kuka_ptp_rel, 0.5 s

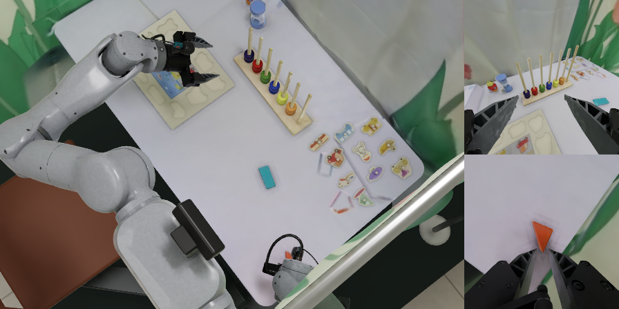R joints -11 -35 -44 -127 104 24 -44, 220 -141 31, 14 11 -98, 61 -79 0, 19. L joints 139 -42 -133 -112 -40 26 -37, 360 392 214, 76 -33 -57, -40 -92 -1, 78. Camera 15 -169 1780, 15 21 -97, 81 -59 0

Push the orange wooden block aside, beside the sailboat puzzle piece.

R: PTP_REL {A1 -0.42, A2 -3.91, A3 2.30, A4 3.29, A5 3.09, A6 0.13, A7 0.18}
R: GRIP(18.2)
